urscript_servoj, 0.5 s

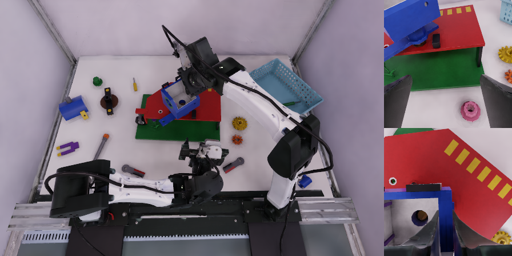R joints 37 108 105 -45 0 0, 391 -16 221, 55 40 -74, 59 -81 0, 12. L joints -84 103 53 36 -79 -6, 204 -52 178, 100 -7 -3, -8 -99 -12, 85. Camera -89 -10 837, 47 -2 -88, -2 -100 1
servoj([0.6384, 1.8935, 1.8363, -0.7815, 0.0059, 0.0034]) # right
rq_move(219) # right
servoj([-1.4601, 1.7948, 0.9199, 0.6240, -1.3852, -0.1127]) # left
rq_move(0) # left

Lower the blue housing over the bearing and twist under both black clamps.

servoj([0.6366, 1.8660, 1.7332, -0.6874, 0.0044, 0.0007]) # right
rq_move(255) # right
